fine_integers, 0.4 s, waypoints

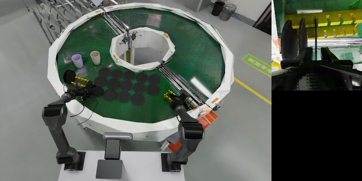R 387 -391 105, 55 -41 -73, 69 72 11, 15. L 498 261 65, 62 -40 -67, -55 38 -74, 52. Camera -147 -47 1011, 56 -2 -83, 1 -100 3
38689,-39118,10514,9468,22087,-2240,1515,49793,26136,6542,-12068,22559,-9924,5225

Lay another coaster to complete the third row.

39400,-39701,9632,9591,22158,-2359,1257,49268,26517,6766,-12167,22324,-9728,8363
